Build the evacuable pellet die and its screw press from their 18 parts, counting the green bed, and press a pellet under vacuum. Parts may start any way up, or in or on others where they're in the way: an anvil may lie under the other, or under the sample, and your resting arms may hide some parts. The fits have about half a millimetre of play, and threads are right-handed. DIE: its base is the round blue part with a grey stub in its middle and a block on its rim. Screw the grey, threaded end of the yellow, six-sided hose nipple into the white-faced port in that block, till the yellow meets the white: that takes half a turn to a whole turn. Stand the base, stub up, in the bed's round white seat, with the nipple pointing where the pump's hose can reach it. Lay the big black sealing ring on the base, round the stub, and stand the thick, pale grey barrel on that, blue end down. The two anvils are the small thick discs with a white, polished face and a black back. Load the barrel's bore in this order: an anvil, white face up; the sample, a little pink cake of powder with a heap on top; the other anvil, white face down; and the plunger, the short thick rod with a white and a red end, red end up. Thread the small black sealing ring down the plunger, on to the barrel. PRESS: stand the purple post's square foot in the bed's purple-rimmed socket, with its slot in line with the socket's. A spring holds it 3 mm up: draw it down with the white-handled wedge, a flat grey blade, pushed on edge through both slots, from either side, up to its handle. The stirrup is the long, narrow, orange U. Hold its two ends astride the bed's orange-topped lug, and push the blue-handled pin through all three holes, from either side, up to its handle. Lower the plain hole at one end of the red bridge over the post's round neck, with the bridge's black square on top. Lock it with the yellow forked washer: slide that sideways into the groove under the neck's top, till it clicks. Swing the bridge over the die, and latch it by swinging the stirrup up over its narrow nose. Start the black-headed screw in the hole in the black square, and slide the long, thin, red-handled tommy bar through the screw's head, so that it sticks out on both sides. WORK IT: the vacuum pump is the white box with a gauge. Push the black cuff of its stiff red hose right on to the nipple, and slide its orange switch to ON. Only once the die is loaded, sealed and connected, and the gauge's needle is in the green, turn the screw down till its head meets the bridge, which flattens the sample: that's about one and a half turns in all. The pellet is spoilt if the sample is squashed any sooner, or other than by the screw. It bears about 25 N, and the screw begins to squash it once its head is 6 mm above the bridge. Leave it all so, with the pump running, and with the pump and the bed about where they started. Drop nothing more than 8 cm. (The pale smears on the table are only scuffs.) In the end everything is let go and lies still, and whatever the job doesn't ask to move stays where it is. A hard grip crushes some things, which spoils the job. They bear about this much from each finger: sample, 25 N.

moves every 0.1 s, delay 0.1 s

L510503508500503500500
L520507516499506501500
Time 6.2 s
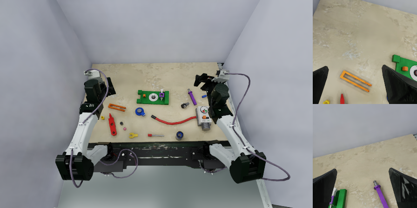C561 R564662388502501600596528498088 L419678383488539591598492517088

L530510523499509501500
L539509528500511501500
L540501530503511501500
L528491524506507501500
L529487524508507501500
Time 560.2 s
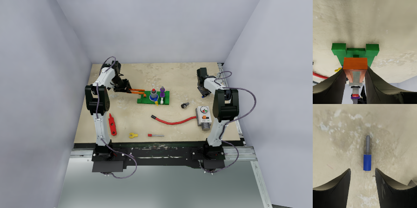C561 R586728401552580530543505410039 L449721402524597500506498600030

R506505494498502494500 L505501499
R506505494498502494500 L505501499
R507505493497502494500 L505501499
R507505493497502494500 L505501499
R506505492497502494500 L505501499
R506505492497502494500 L504501499
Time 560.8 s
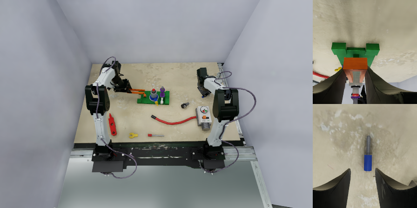C561 R586728401552580530543506410039 L449722402525597500506499600030

R507505492497502494500 L503501500
R507505492497501494500
R507505492497501494500
R507505492497501494500
R506505492497502494500
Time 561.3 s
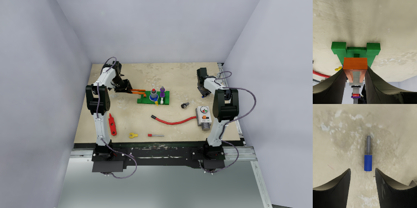C561 R586728401552580531543506410039 L450722402526597499506499600030

R506505492497502494500
R506504493497501494500
R505504493497501495500
R505504493497501495500
R504504493497501495500
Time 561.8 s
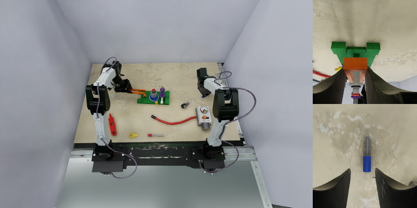C561 R586728401554579530543506410039 L450722402526597499506499600030

R504504493497501495500
R504504493497501495500
R504504493497501495500
R504504493497501495500
R503504494497501496500
R503503495498501497500
R503508497497501499500
R502512497497501500500
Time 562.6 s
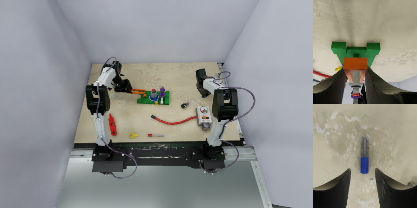C561 R587729400557577528542502409039 L450722402526597499506499600030

R501512498497501501500
R501511499
R501508500499501502500
R501506501
R501507501499501502500
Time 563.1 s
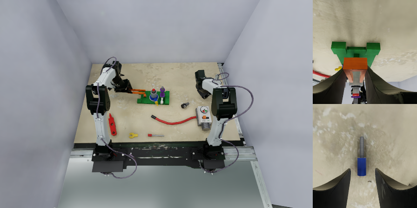C561 R587733399557578525542498409039 L450722402526597499506499600030

R501508502
R501507502
R502506503500501503500
R501504503
R501504503
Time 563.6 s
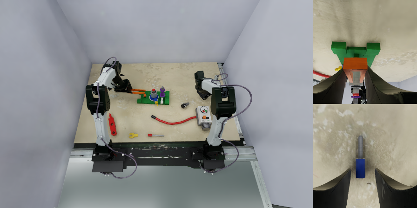C561 R587736398557579523542496410039 L450722402526597499506499600030

R500503503
R501501503
R501501503
R500501503
R500501503
R500501502
R500501502
R500501502
R500501502
R501501502
R501501502
R500501502
R500501502
R500501502500501503467
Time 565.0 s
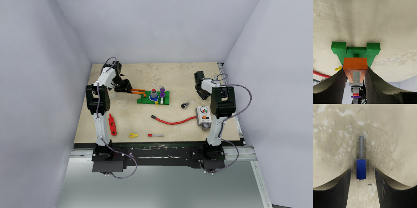C561 R587737399557579524542497409039 L450722402526597499506499600030

R500501502500500502467
R499500502500500502478
R499500502500500502492
R499500502500500502492
R499500502500500502492
R499500502
R499500502
R499500502
hold
